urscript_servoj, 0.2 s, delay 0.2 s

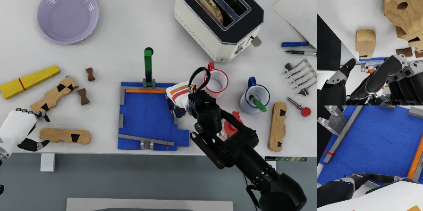R joints 46 -8 36 66 -104 37 -26, 429 -66 46, -28 40 -87, 91 39 -11, 0, tips -48 117 191, -56 143 210, -54 106 159, -75 108 152, -95 111 146. L joints -28 52 -8 -78 87 31 -7, 359 294 50, 6 -75 -65, 100 2 7, 52, tips 34 101 189, 37 184 197, 42 129 142, 58 138 132, 77 145 123. Camera 166 -37 1260, 22 1 -97, 3 -100 0
servoj([0.8088, -0.1351, 0.6338, 1.1581, -1.8224, 0.6399, -0.4569]) # right
rq_move(255) # right
set_thumb([-0.048, 0.117, 0.191]) # right
set_index([-0.056, 0.143, 0.210]) # right
set_middle([-0.054, 0.106, 0.159]) # right
set_ring([-0.075, 0.108, 0.152]) # right
set_little([-0.095, 0.111, 0.146]) # right
servoj([-0.4905, 0.9072, -0.1369, -1.3564, 1.5217, 0.5354, -0.1211]) # left
rq_move(125) # left
set_thumb([0.034, 0.101, 0.189]) # left
set_index([0.037, 0.184, 0.197]) # left
set_middle([0.042, 0.129, 0.142]) # left
set_ring([0.058, 0.138, 0.132]) # left
set_little([0.077, 0.145, 0.123]) # left

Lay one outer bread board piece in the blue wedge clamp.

servoj([-0.4494, 0.9029, -0.1652, -1.3744, 1.5723, 0.5569, -0.1150]) # left
rq_move(108) # left
set_index([0.037, 0.183, 0.197]) # left
